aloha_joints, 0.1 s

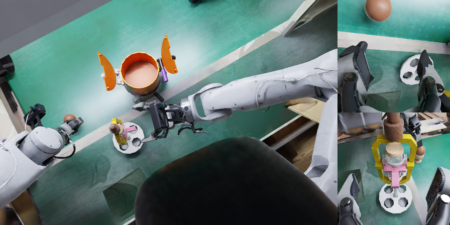R joints 6 -48 -36 -111 -21 -6 -22, 336 65 255, 13 98 -18, 99 -13 0, 99. L joints -40 -47 72 -107 -76 17 -4, 431 278 145, 33 -15 -93, 34 -90 27, 64. Camera 192 19 1037, 18 -7 -98, -37 -93 0
[-0.705, -0.824, 1.250, -1.864, -1.335, 0.294, -0.064, 0.53, 0.111, -0.840, -0.626, -1.934, -0.366, -0.110, -0.380, 0.82]

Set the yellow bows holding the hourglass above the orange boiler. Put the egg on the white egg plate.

[-0.712, -0.814, 1.279, -1.892, -1.269, 0.268, -0.014, 0.55, 0.111, -0.840, -0.626, -1.934, -0.366, -0.110, -0.381, 0.83]
